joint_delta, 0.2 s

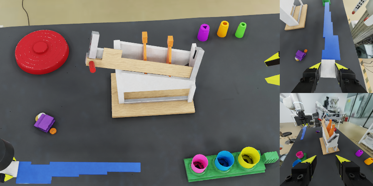R joints -32 -22 42 111 -15 50 -62, 595 -274 226, 19 77 -61, 97 -24 0, 46. L joints -14 -6 33 123 35 47 90, 439 365 112, 9 -26 -96, -99 5 -11, 36. Camera 182 68 842, 52 -3 -85, -7 -100 0

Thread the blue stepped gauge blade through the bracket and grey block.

R500500500500500500500499 L460585480474564473481488
